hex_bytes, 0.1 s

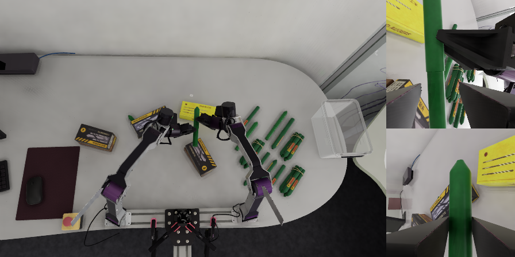R 83 1126 443, -73 59 34, 61 79 -5, 25. L 49 1109 384, 77 59 22, 62 -78 -7, 41. Camera 1301, 5 94 33, 100 -5 0

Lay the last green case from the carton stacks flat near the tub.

8408547CC7CA822828FFF81D7E27B081E80981E88C
